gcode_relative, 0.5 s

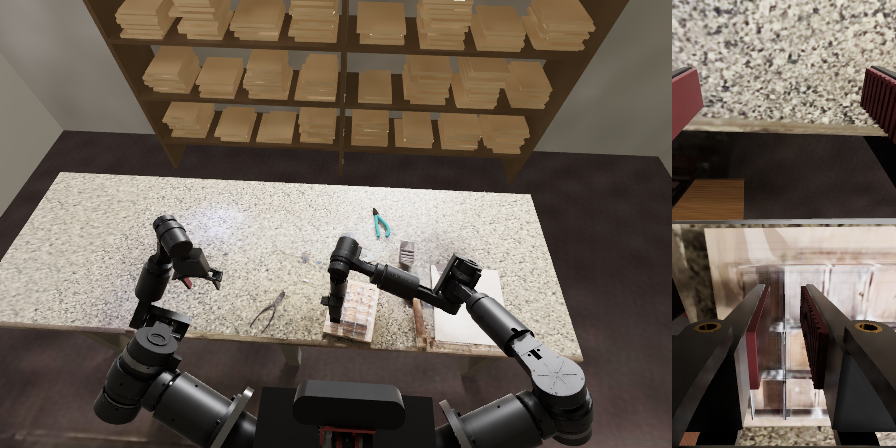R 326 30 51, 0 0 -100, 99 -17 0, 18. L 366 480 151, -3 2 -100, 4 -100 -2, 86. Camera -91 16 1249, 56 3 -83, 6 -100 0

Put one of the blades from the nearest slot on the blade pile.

T1 G91 G1 X0.0 Y0.1 Z-6.9 A0.0 B0.0 C0.0 S19.2
